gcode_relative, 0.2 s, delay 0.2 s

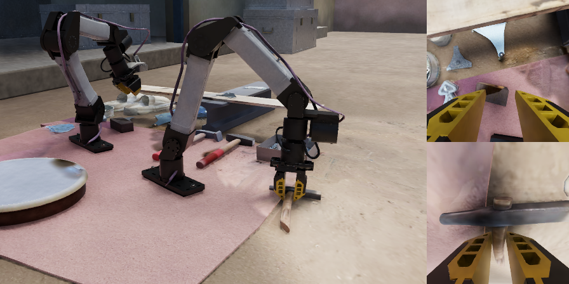R 148 -505 10, -15 -8 -99, 58 -81 -3, 21. L 224 320 143, 43 4 -90, 10 -99 1, 44. Camera -660 -1143 454, 63 72 -29, 75 -66 0

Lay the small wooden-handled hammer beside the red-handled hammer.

T1 G91 G1 X14.4 Y38.9 Z11.2 A-1.9 B-2.8 C-8.9 S0.0
T2 G91 G1 X-1.2 Y-54.4 Z-2.4 A1.0 B-5.1 C-11.2 S43.7
